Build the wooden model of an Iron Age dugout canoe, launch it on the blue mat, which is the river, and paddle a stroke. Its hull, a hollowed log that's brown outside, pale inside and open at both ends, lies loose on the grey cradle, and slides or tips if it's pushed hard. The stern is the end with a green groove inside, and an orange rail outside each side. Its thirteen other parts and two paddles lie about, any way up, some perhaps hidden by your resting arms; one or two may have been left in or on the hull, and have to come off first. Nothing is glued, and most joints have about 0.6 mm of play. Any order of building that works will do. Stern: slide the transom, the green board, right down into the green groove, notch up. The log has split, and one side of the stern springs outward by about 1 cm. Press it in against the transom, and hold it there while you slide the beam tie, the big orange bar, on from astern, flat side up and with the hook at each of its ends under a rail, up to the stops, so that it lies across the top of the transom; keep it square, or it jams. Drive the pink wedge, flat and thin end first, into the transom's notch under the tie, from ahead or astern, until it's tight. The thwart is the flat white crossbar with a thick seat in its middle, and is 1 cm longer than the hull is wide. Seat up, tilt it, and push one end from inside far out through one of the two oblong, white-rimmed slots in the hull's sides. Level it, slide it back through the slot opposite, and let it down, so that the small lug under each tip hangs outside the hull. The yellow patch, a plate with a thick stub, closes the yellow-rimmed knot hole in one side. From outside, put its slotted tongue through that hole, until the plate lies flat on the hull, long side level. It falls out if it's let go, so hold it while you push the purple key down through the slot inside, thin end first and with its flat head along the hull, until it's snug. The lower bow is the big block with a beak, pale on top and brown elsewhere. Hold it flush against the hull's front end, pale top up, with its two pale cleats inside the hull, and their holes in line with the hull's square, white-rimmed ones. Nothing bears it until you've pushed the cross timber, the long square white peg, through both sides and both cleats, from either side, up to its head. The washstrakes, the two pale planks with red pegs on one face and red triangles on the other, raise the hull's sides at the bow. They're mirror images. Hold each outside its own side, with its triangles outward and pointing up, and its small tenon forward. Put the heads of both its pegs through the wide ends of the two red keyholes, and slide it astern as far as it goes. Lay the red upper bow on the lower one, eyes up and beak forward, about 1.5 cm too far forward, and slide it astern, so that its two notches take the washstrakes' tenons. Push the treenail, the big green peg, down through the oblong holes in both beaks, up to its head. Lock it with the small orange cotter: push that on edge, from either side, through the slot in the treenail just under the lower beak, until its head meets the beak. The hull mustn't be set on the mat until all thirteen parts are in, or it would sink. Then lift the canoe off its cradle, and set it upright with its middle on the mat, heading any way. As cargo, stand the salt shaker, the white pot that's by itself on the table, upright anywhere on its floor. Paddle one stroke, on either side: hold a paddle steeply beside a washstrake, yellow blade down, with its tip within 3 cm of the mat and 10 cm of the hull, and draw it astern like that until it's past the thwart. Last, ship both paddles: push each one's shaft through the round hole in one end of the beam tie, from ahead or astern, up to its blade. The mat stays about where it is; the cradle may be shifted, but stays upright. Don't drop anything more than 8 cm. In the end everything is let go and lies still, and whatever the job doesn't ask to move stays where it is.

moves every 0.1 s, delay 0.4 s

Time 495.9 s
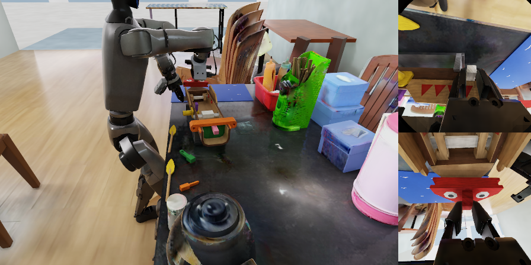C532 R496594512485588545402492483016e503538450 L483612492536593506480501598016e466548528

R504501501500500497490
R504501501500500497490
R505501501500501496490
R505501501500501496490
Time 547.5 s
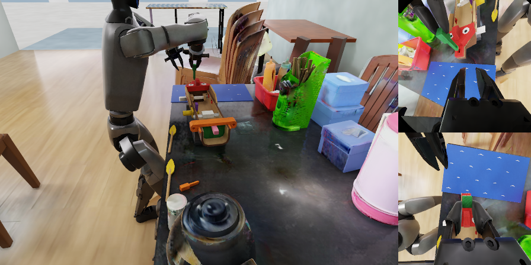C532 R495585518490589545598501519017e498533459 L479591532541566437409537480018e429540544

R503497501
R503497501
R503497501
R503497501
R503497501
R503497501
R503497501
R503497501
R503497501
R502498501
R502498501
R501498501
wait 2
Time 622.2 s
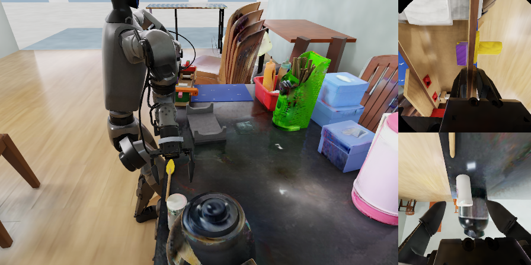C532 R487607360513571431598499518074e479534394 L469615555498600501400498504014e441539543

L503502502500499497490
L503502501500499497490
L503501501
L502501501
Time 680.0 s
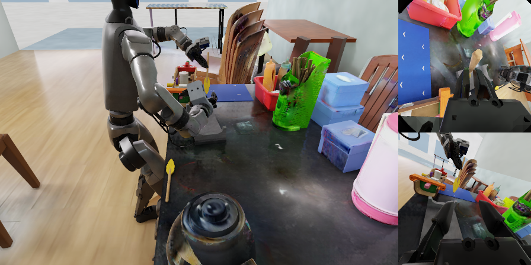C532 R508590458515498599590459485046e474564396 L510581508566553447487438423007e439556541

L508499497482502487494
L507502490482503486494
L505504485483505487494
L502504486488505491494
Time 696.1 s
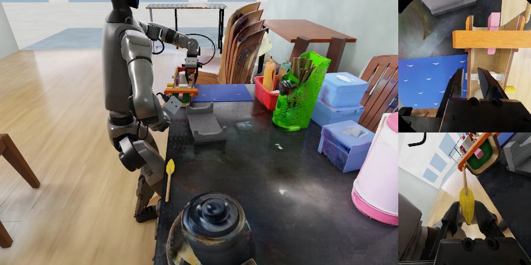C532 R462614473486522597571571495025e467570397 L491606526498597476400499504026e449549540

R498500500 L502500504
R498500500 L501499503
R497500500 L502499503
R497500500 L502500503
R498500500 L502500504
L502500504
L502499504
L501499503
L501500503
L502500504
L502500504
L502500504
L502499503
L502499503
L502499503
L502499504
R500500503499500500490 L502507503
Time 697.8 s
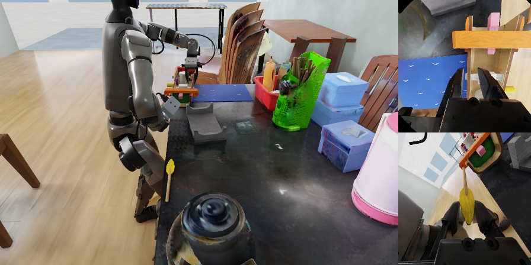C532 R460614473484522596570571495025e467570397 L491606526498597476400499504026e449549540

R500500506 L502513502502498499500
R500501505 L502512502
R501500506499500499490 L502511502
R501500505 L502511502
R500499506 L501511502
R500499505499499500490 L501510502
R501499503 L501509501
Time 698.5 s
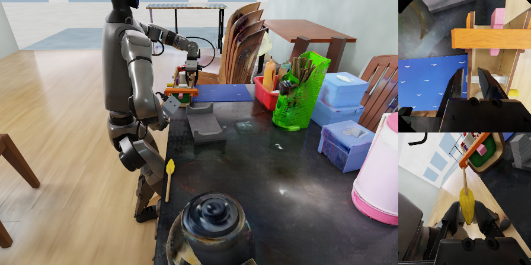C532 R460614474484523596570571495025e467570397 L491610526498597477400499503026e450551539

L501509501
L501506501
L501504501
L500504501
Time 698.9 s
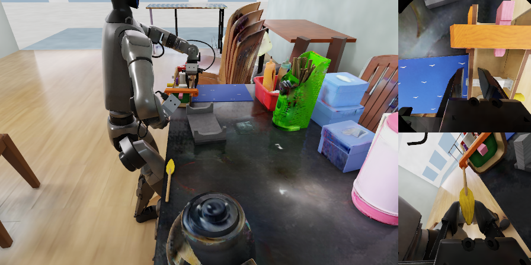C532 R460614476483524596570571495025e467571398 L491613526499597477400499502026e450552539

L500503501
L500502502
L501501502
L501501502
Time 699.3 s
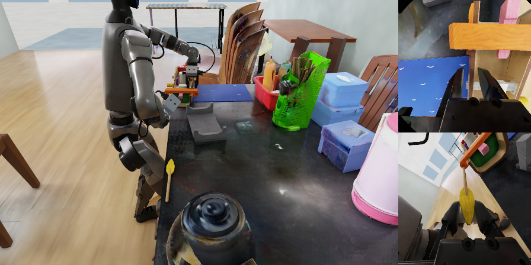C532 R460614476482524595570571495025e468571398 L491615525499597477400499502026e451554538

hold
hold
hold
L500500501501500499474
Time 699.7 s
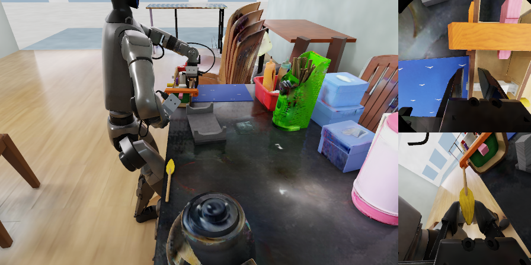C532 R460614476483524595571571495025e468571398 L491616525499597477400499502026e451554538

L500500500500500500474
L500500500500500500487
L500500500500499500493
L500500500500500500493
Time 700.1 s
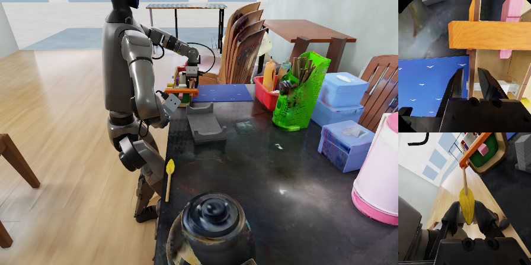C532 R460614476483524595570571495025e468571398 L492616526499597478400499502020e451554538

L500500500500499500493
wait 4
R501498501
R503496502
R503496502
R502498502
hold
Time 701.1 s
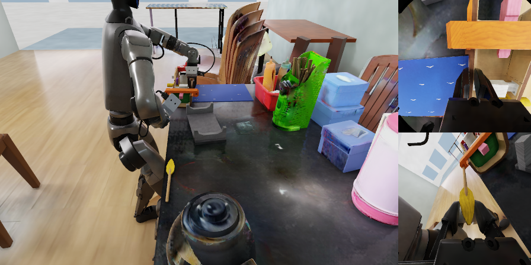C532 R460614476483524595571571495025e468571398 L491616526499598478400500502008e451554538

hold
hold
hold
R500500500
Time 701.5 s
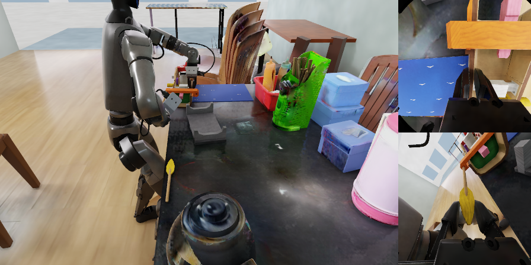C532 R461613476482524595571571495025e469570398 L491616526499598478400500502008e451554538

R500501500501501501490
hold
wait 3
R500500502
R500500503
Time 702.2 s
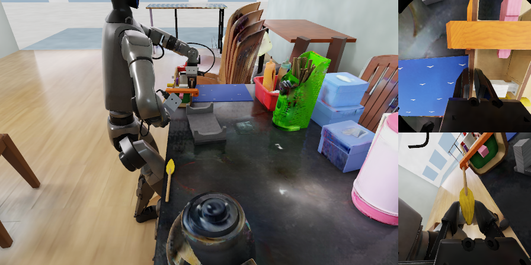C532 R461613476483524596570571495025e468570398 L491616526499598478400500502008e451554538

R500500504
R500501504
R500501504
R500500505
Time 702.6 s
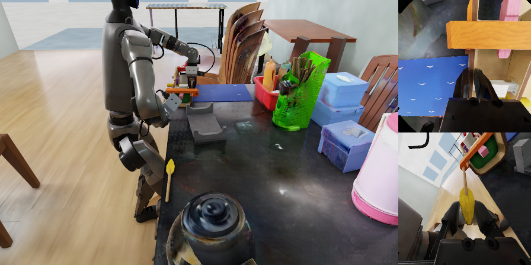C532 R461613476483524596570571495025e468571398 L491616526499598478400500502008e451554538

R501500504
R501500504
R501500503
R500500502
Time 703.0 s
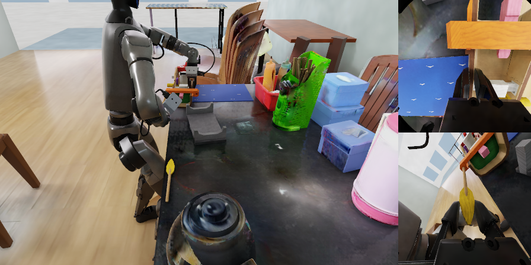C532 R461613478483523596570571495025e468571399 L491616526499598478400500502008e451554538

hold
hold
R501499501501500499490
R501499502502501499490
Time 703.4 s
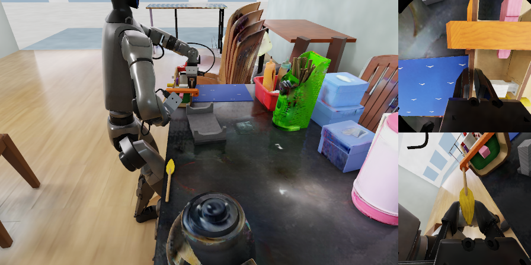C532 R461613479483523596570571495025e468572399 L491616526499598478400500502008e451554538

R501499502
R502499501
R502499501
R502499501
R502499503
R502498504
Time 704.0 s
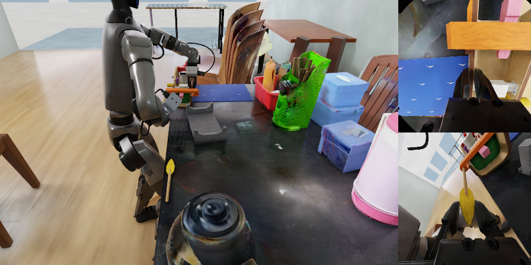C532 R461613479483523596569572495026e468573400 L491616526499598478400500502008e451554538

R502498506
R502498507
R502499508
R502499509
R502499509
R502499509
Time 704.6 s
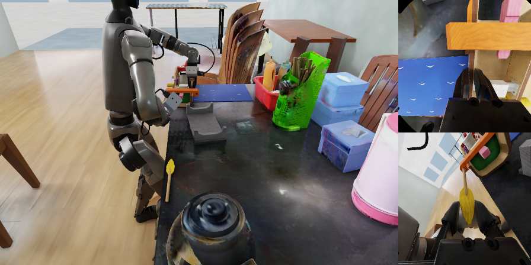C532 R461613480483522596569572495026e468573400 L491616526499598478400500502008e451554538

R502499509
R502499509
R502499509
R502499509
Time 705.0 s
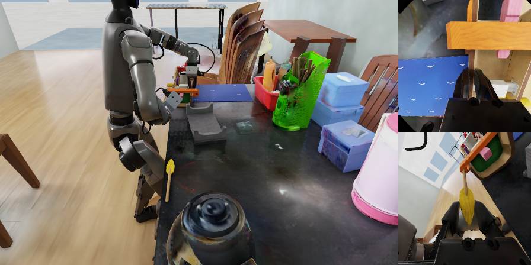C532 R461613483483522596570572495026e469575402 L491616526499598478400500502008e451554538

R502499509
R502499509
R502499509
R502499509
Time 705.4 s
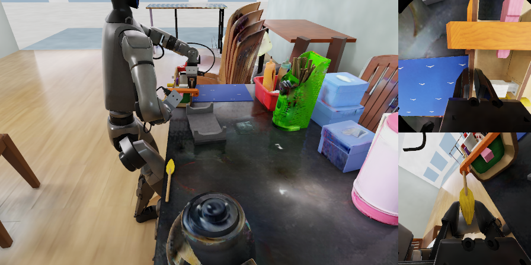C532 R461613485483522596570571495026e469576403 L491616526499598478400500502008e451554538

R502499509
R502499509
R502499509
R502499509
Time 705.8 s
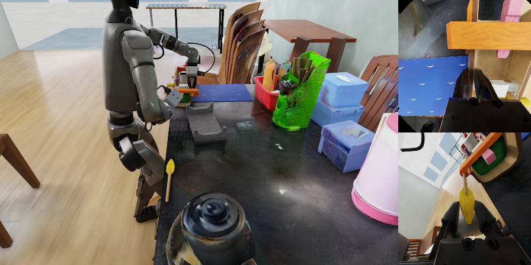C532 R461613488483522596570571496026e469577405 L491616526499598478400500502008e451554538

R502499509
R502499509
R501499509
R502499509
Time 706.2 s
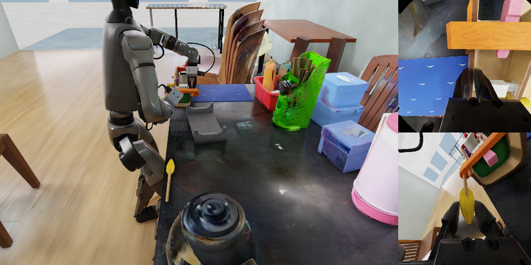C532 R461613491483522596570571496026e470579407 L491616526499598478400500502008e451554538

R502499509
R502500509
R502500509
R502500509
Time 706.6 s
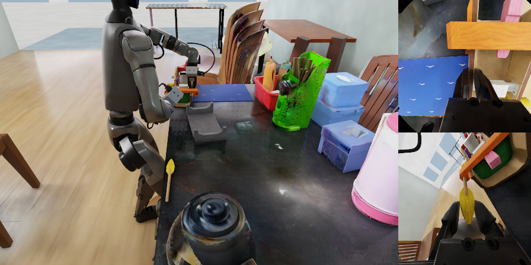C532 R462613494484522596570571496026e470580409 L491616526499598478400500502008e451554538

R502500509
R502499509
R502499509
R502500509
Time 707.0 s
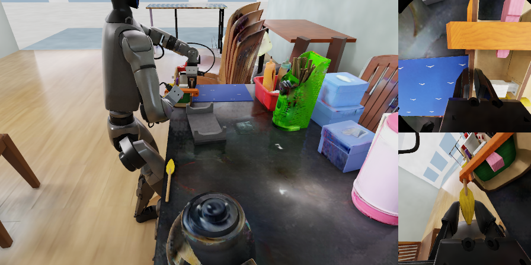C532 R462613497483522596570571496026e470581412 L491616526499598478400500502008e451554538

R502500509
R502500509
R502499509
R502500509
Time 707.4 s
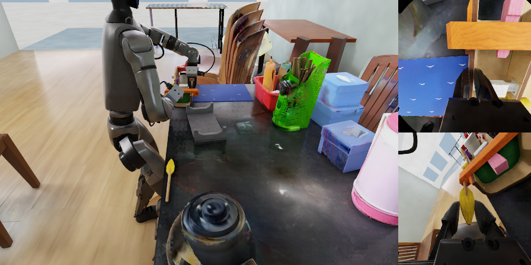C532 R462613499484522596570571495026e471582414 L491616526499598478400500502008e451554538

R502500508
R502499506
R502499503
R502499502
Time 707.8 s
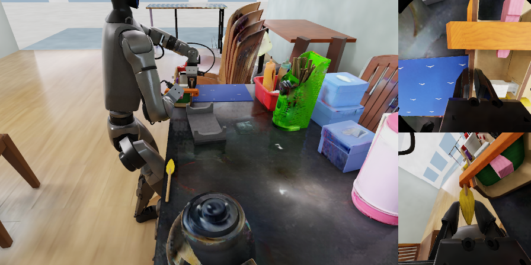C532 R462613502484522596570571495026e471583416 L491616526499598478400500502008e451554538

R502499502
R502499502
R502499502
R502499502
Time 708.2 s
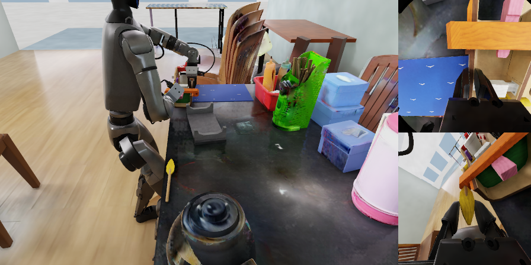C532 R462613504484522596570571496026e471584418 L491616526499598478400500502008e451554538

R502499501
R502499501
hold
hold
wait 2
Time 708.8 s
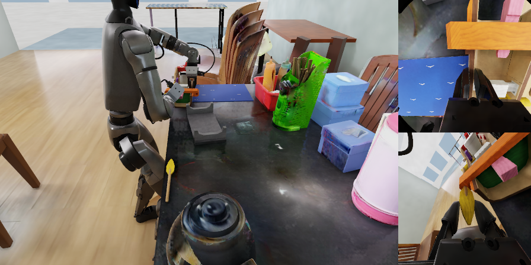C532 R462613504483523596570571495026e471584418 L491616526499598478400500502008e451554538

hold
R501499500501500500516
R501499500501500500516
R501500500501500500514
R498500499
R497500499
R497499500
R497499500
R498498492
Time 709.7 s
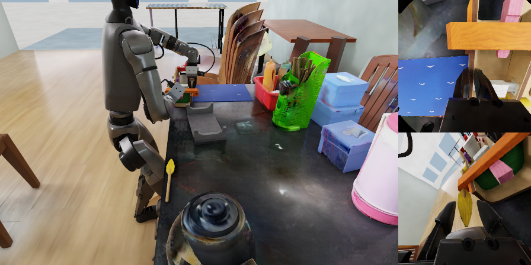C532 R463613504485522596571571495040e471584418 L491616526499598478400500502008e451554538

R499496483
R500493478
R500492477
R499491478
R500492478
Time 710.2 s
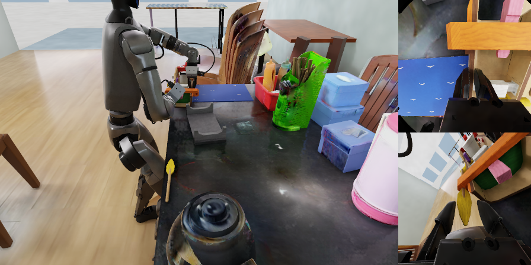C532 R464613503485523596571570495040e471583417 L491616526499598478400500502008e451554538

R499495484501495494500
R498498490500491487500
R497501494500488481500
R495503493499486480500
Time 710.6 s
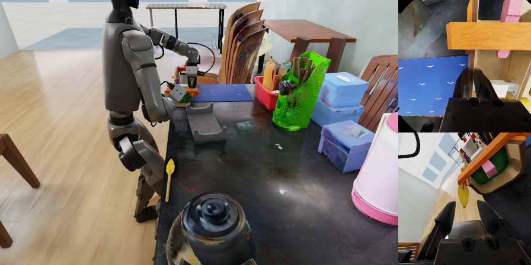C532 R465612495485523596571570495040e472580410 L491616526499598478400500502008e451554538

R495505492499486480507
R496505492499486480507
R496505493499486480500
R497504493500486479500
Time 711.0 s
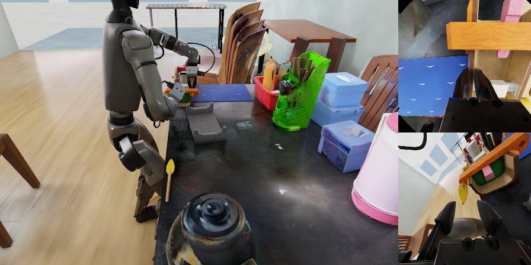C532 R466610492481524595581559501040e474577408 L491616526499598478400500502008e451554538

R497504493500485480500
R498504493500485480500
R499503494500485480500
R499503494501485480500
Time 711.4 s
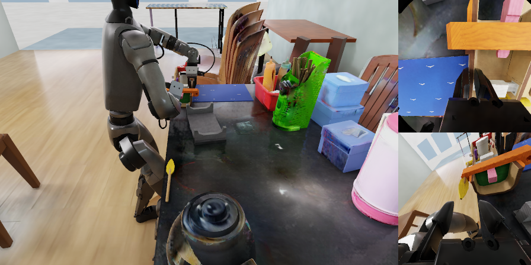C532 R466611490474530592591539513046e478575408 L491616526499598478400500502008e451554538

R499503494501485480500
R499503494501485481500
R499503494501485481500
R499502494501484481500
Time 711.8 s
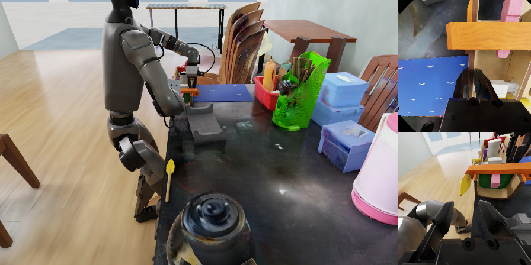C532 R467612489468535588594516529046e481573408 L491616526499598478400500502008e451554538

R499502494501483481500
R499503494501483482500
R498503493501483483500
R498503492501483483500
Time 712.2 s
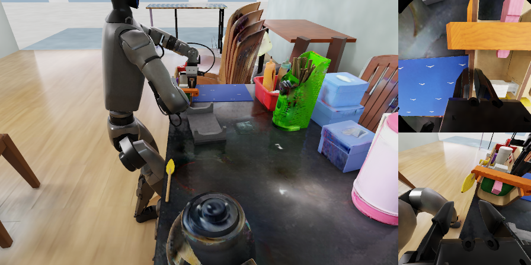C532 R467612489462541583590494544046e484571409 L491616526499598478400500502008e451554538

R499504491501483483500
R499504491501482483500
R499504491501482483500
R500506490500482484500
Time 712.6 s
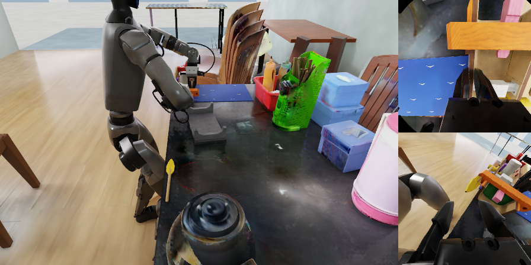C532 R466611488455546576576475560046e487569411 L491616526499598478400500502008e451554538

R500506488499481484500
R500506487499481485500
R500507486498481485500
R500507485498481485500
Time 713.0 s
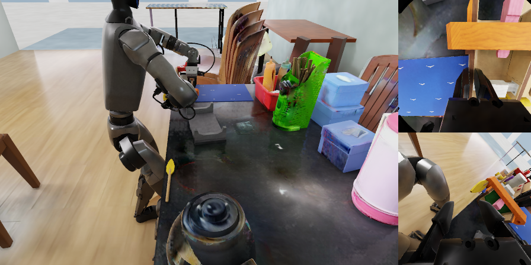C532 R465611486449553568556460573046e490567412 L491616526499598478400500502008e451554538

R502508484498481486500
R502508483498480486500
R503508482497480487500
R504509481496480487500
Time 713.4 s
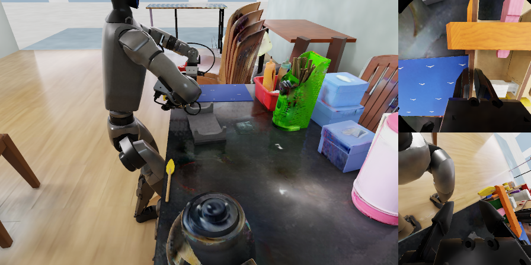C532 R464612483444561557531452582046e493565414 L491616526499598478400500502008e451554538

R505509479496480488500
R506509478495480488500
R507508477495480488500
R508508476494480488500
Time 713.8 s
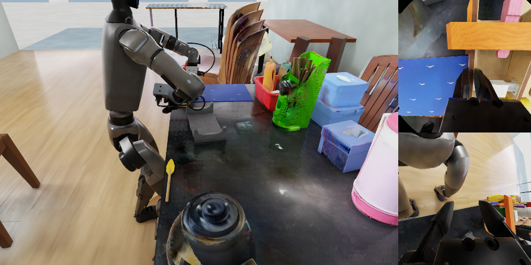C532 R464614478442570542502449586046e495563416 L491616526499598478400500502008e451554538

R509507474494480489500
R510507473493480490500
R511506472493479491500
R512506471492479491500
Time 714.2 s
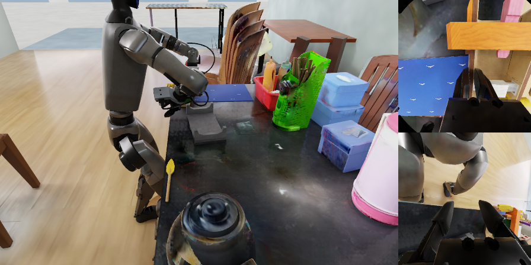C532 R465616471443578525475454585046e497561418 L491616526499598478400500502008e451554538

R512505470491479492500
R513505469491480493500
R513504467490480494500
R514503466490480495500
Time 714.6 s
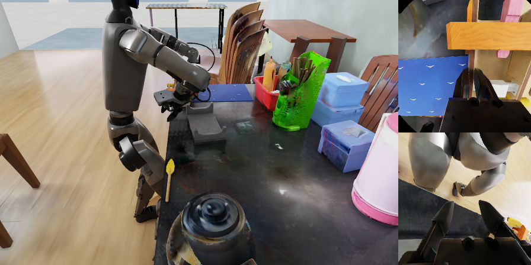C532 R467617463447585506449463578046e499558420 L491616526499598478400500502008e451554538

R513502466489480496500
R513501465488480496500
R512500465487480497500
R511500464487481498500
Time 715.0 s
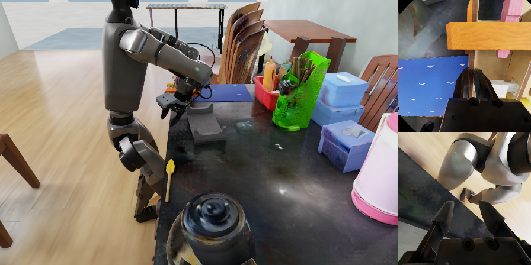C532 R469618454453587488431472567046e500556422 L491616526499598478400500502008e451554538

R509500463486482500500
R508501462485482500500
R507502461484483499500
R507502461483483499500
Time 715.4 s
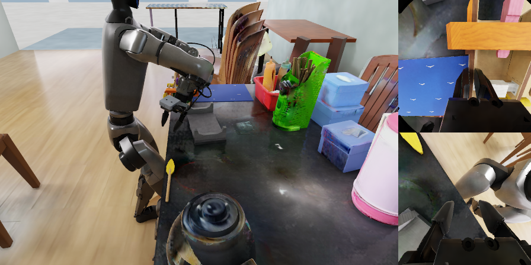C532 R472618441462585464414482548046e502555425 L491616526499598478400500502008e451554538

R507502460482484498500
R506501460482485497500
R504500472487491497500
R504500475488493496500e500502508
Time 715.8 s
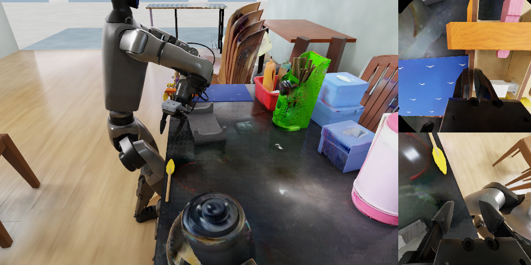C532 R473618429471577443406486530046e502556427 L491616526499598478400500502008e451554538

R505501477489493496500
R507501475488492495500
R507501481492494495500
R508501484493494495500
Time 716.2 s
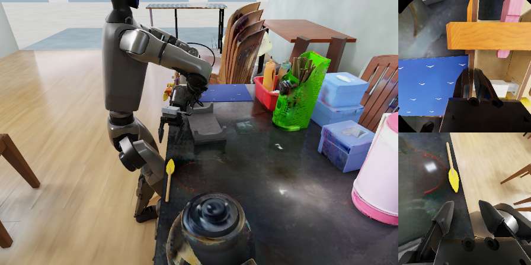C532 R474618418483566427402491515046e501559430 L491616526499598478400500502008e451554538

R507501486494495495500
R507500486494495495500
R507500487494496495500
R507500488495496496500
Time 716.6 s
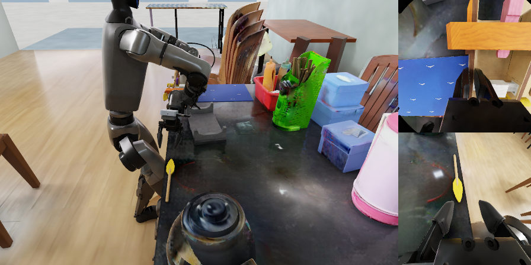C532 R475618412491559420400494508046e501560433 L491616526499598478400500502008e451554538

R506500488495496496500
R506499488495496495500e500501505
R506500490496497496500e500500505
R505500493497498497500
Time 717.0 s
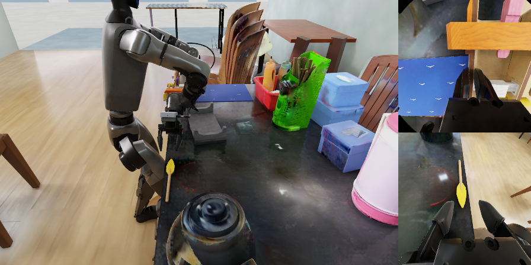C532 R476618409497555417400497502046e500561433 L491616526499598478400500502008e451554538

R505500494498499497500
R505500496498500497500
R505500496499500497500
R505500497
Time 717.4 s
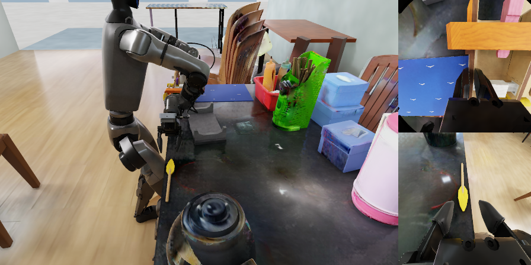C532 R477618407501552415400499498046e500562435 L491616526499598478400500502008e451554538

R504499497
R505499496
R505500496
R505500496
